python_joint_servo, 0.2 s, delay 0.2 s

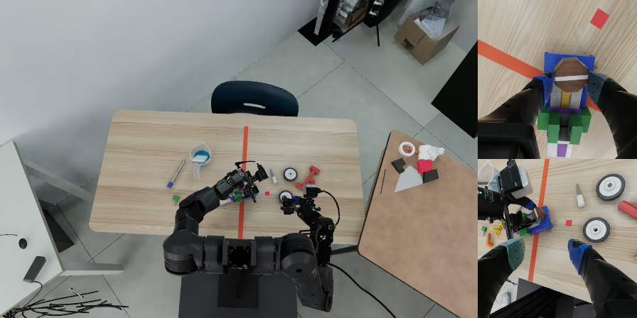R joints -34 23 27 126 62 8 -61, 215 -182 213, 63 40 -67, 9 -89 -45, 44. L joints -42 -3 69 55 -38 -15 58, 296 -44 67, 10 -26 -96, -91 -42 2, 32. Camera -41 -6 1324, 35 1 -94, 2 -100 -1
right.servo_j([-0.597, 0.396, 0.479, 2.199, 1.075, 0.131, -1.062])
right.gripper.move(0.044)
left.servo_j([-0.740, -0.060, 1.206, 0.963, -0.656, -0.254, 1.007])
left.gripper.move(0.032)

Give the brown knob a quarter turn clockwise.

left.servo_j([-0.774, -0.067, 1.228, 0.932, -0.652, -0.353, 0.969])
left.gripper.move(0.000)
